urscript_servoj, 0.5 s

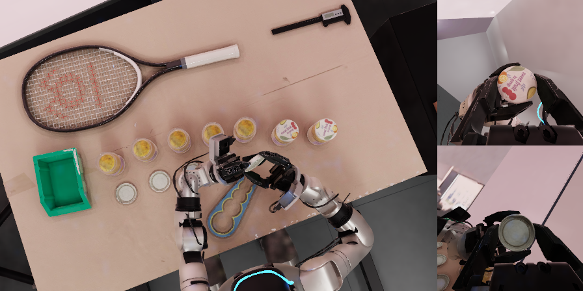R joints -16 -50 7 -26 24 -17 9, 291 -82 295, 57 68 46, 41 -73 55, 59. L joints -69 5 -10 53 -93 67 -59, 299 -84 293, -3 -70 71, -13 71 69, 59. Camera 250 20 1392, 10 -3 -99, -32 -95 0
servoj([-0.2753, -0.8719, 0.1146, -0.4621, 0.4237, -0.3040, 0.1488]) # right
rq_move(72) # right
servoj([-1.1997, 0.0940, -0.1746, 0.9290, -1.6213, 1.1713, -1.0224]) # left
rq_move(72) # left

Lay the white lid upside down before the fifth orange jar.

servoj([-0.2794, -0.8710, 0.1176, -0.4642, 0.4152, -0.3049, 0.1445]) # right
rq_move(118) # right
servoj([-1.1997, 0.0940, -0.1746, 0.9290, -1.6213, 1.1757, -1.0225]) # left
rq_move(33) # left
